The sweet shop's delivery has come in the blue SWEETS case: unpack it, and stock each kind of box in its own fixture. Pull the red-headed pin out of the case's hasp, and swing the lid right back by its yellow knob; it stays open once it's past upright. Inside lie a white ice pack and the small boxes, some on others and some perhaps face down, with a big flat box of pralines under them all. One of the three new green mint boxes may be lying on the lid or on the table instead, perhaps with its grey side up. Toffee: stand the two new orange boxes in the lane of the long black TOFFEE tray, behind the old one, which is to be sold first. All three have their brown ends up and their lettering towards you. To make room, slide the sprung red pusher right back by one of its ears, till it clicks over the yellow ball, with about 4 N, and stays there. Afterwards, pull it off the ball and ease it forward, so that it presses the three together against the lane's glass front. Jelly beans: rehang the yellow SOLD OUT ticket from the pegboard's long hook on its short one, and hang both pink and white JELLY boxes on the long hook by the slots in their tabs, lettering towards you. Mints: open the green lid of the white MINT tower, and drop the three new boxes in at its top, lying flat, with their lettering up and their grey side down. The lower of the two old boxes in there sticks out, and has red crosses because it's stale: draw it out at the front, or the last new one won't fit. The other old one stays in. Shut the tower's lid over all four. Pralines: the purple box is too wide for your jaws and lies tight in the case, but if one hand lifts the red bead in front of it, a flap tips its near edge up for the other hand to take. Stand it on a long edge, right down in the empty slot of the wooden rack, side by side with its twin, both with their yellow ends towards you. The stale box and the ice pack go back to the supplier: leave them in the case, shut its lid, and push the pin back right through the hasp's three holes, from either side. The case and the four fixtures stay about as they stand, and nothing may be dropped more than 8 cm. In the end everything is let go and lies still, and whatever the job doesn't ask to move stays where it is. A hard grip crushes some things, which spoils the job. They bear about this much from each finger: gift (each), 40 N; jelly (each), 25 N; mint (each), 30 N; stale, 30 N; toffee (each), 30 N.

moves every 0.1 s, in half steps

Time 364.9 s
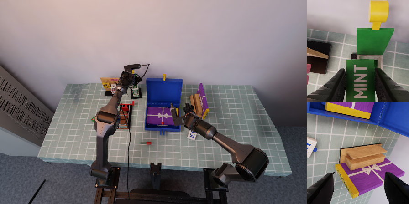C559 R545721361515582555477449583057 L459730426495586551599499512031

L519518508
L518520510
L519522508
L515518506
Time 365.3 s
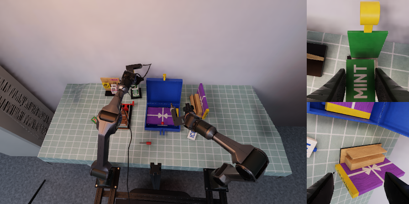C559 R545721361515582555477449583057 L462732428495586550599499511031

L511520502
L507522500
L506518499
L506516499
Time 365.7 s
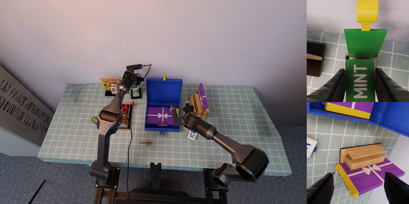C559 R545721361515582555477449583057 L462733428495587549599499512031

L506514502
L506512502
L506512502
L506510502
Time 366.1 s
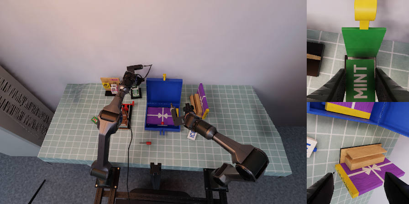C559 R545721361515582555477449583057 L463734428495587549599499512031

L502508501
L500504500
hold
hold
